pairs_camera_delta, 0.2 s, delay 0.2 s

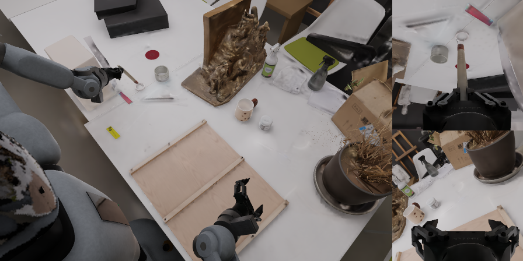R 211 214 839, 56 -25 79, 43 90 -1, 101. L -347 -284 1109, 17 -41 90, -98 -16 11, 12. Camera 1054, 0 -52 -85

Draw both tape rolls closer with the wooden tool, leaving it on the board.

R: rotation rx=+0.0 ry=+0.0 rz=+0.1 grip=+1 | L: position x=+75 y=+57 z=-17 rotation rx=-15.6 ry=+18.7 rz=-19.4 grip=-12
